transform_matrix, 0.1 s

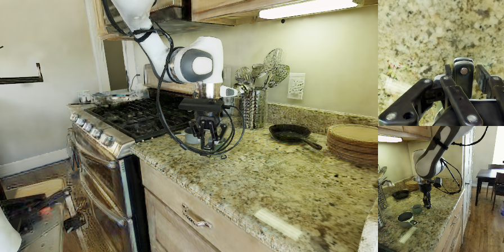R 594 75 40, -4 -3 -100, -57 82 0, 36. Camera 216 -484 341, 46 83 -32, 87 -49 -4
matrix: -0.823 -0.567 -0.037 0.594 -0.567 0.824 -0.026 0.075 0.045 -0.001 -0.999 0.040; gripper: 0.036

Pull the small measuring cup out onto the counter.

matrix: -0.823 -0.567 -0.036 0.594 -0.566 0.824 -0.025 0.075 0.044 0.000 -0.999 0.042
